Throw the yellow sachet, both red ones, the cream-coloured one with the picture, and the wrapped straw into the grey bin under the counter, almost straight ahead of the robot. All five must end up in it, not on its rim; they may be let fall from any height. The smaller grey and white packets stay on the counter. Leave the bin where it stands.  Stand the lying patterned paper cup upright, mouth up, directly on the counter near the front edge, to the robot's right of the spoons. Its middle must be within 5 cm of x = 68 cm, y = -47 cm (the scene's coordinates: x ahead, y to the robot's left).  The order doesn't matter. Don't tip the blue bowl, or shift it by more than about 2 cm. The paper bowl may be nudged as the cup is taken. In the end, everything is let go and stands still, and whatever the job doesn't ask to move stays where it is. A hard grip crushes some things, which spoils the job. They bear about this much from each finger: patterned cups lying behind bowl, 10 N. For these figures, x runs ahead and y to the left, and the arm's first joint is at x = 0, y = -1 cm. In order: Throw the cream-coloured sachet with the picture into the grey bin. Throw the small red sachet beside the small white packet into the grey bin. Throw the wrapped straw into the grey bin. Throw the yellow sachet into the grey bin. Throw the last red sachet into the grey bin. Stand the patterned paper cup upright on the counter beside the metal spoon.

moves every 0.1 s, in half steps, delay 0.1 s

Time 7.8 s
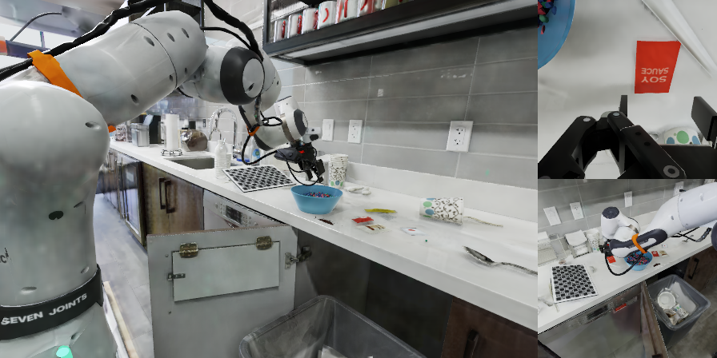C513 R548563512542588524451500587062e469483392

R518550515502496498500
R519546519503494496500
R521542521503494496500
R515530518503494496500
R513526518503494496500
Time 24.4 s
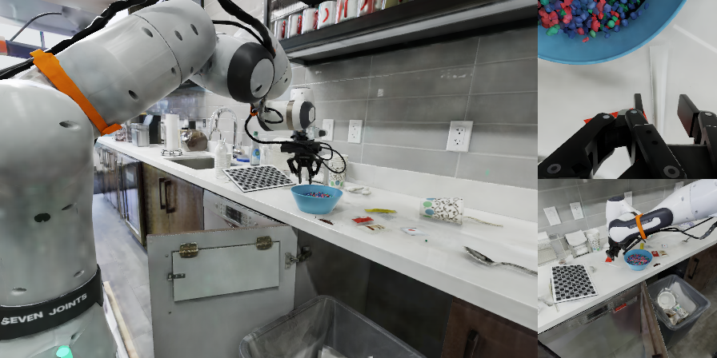C513 R535563503510598516407504537038e474478386

R495512503497484510500
R495514503497484510500
R495514503497484510500
R499512504499488508500
R505508505499494506500
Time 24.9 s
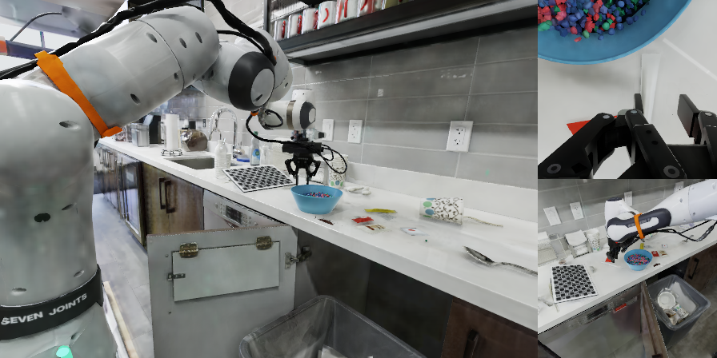C513 R532564502505599513404501527038e474481387

R509504505
R509502505
R509502505
R509504505
R507504505
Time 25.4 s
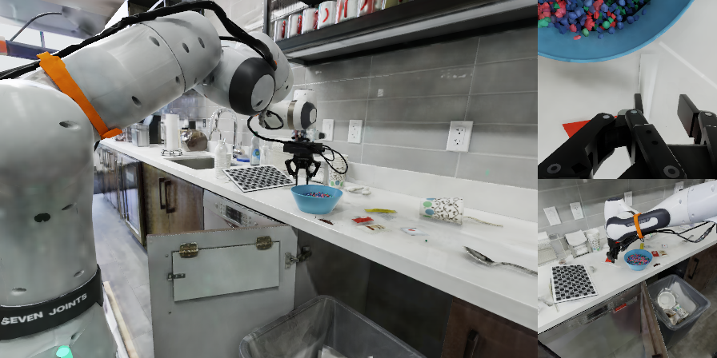C513 R532565503503599512403500526038e474483388

R508504503
R506502501
R504500499
R502498498
R501498496
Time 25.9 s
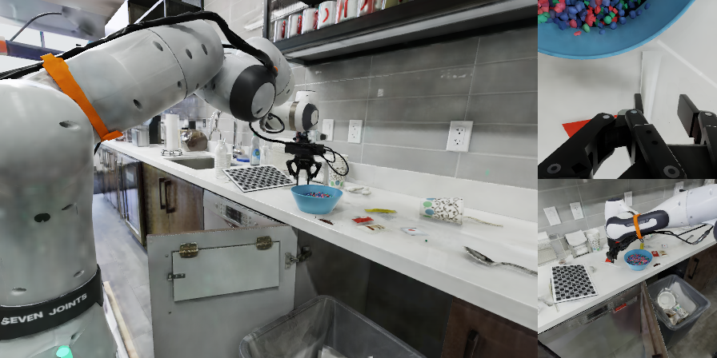C513 R533565503502599513403499526038e475485389

R501498496
R501500496
R501500496
R501500496
hold
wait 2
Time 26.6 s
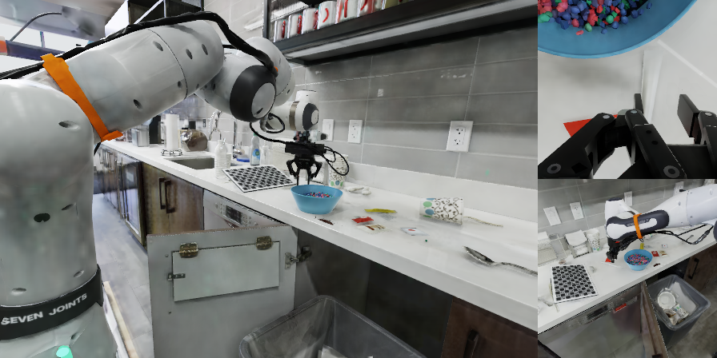C513 R533565503503599513403499526038e475485389

R500522498498502500500
R504538499498506500500
R506550501498506498500
R508548503498508498500
R509544507501508496500
R510536514503508496500
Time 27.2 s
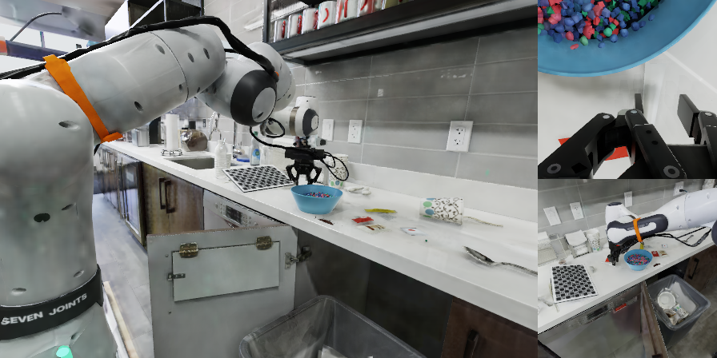C513 R533572501502599510403499526038e476487389

R512528516503508496500
R510524518503508494500
R511522518505506495500
R511522520505506495500
R509522520505506495500
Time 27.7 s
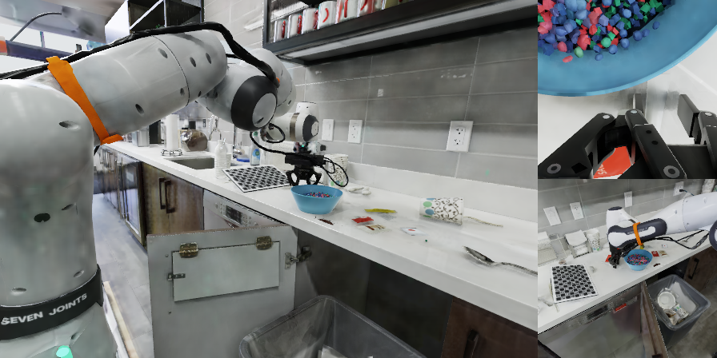C513 R533576501501600510404498526038e476489389

R510520518505506495500
R510518518505506495462
R510518518503506494462
R508520515503506494465
R504520517503506496475
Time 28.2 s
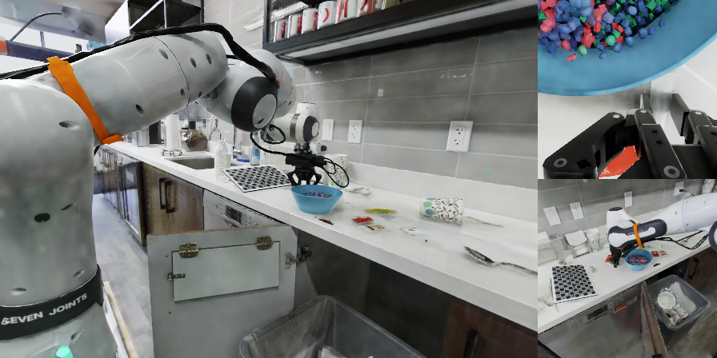C513 R534576501502599510404499526021e476490390

R499520518503506496483
R500520516502506498483
R500520514502504498483
R501520510
R501520508
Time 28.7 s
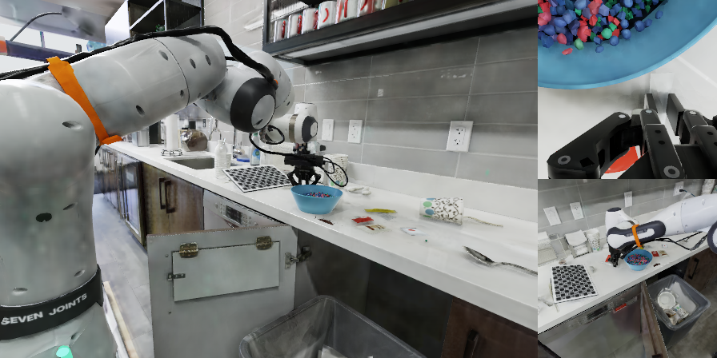C513 R534576503504599511404501528018e475490390

R501520506
R501520506
R501520506
R501520506
R501520506
R501520506
R501520506
R501520506
R501520506
R501520506
R501520506
R501520506
R501520506
R501520506
R501520506
R501476506
R501430506
R508388499501498494490
R512350490500496488490
R528364464496490483490
R544392438493486479490
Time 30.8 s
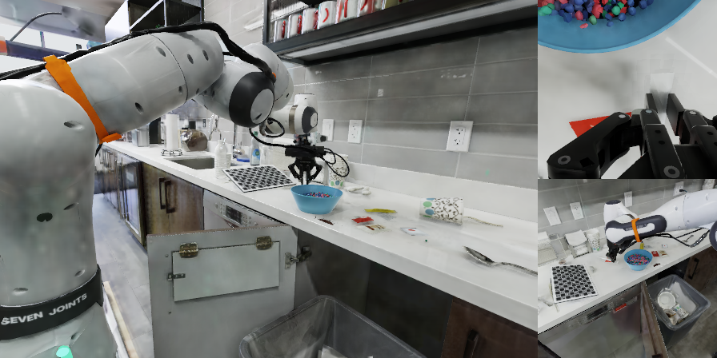C513 R536562505509599514404505527018e474486389

R554428419489484478490
R564462406489484478490
R569480403491482476490
R569488403492482474490
R544488424492486483490
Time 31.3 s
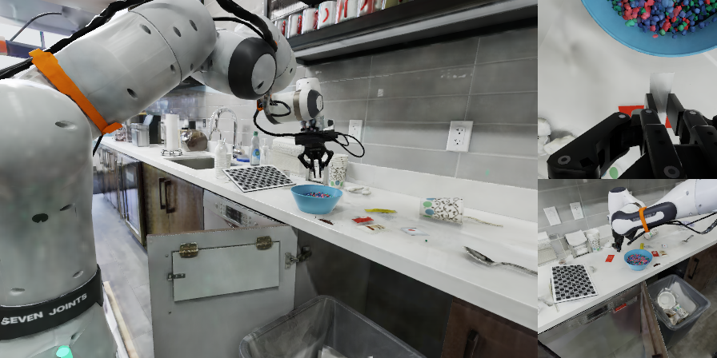C513 R548555495520597512404518521018e475476384

R540484423492486483490
R544480424493484481490
R555478415493482477490
R541480429494486483490
R541480425494486483490
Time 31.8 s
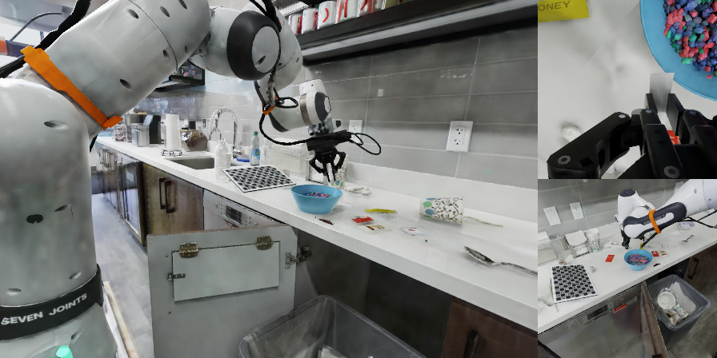C513 R559555485531594510405530513018e476469378

R546480424495484481490
R555480417495482477490
R539480431496486483490
R541480427494486483490
R543480426495486481490
